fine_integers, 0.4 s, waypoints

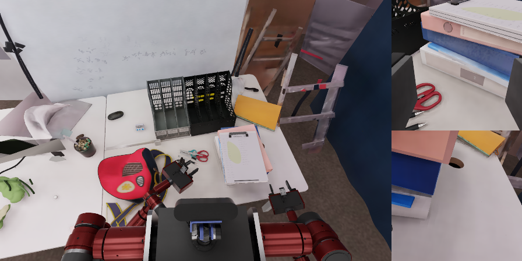R 291 -438 161, 94 0 -35, 11 -95 30, 78. L 385 31 223, 62 -74 -25, -77 -64 0, 49. Camera -82 33 1311, 54 -2 -84, -3 -100 1
29098,-43847,16096,24118,3969,16685,7750,38528,3133,22347,19440,-9121,14998,4946

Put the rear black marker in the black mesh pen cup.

done
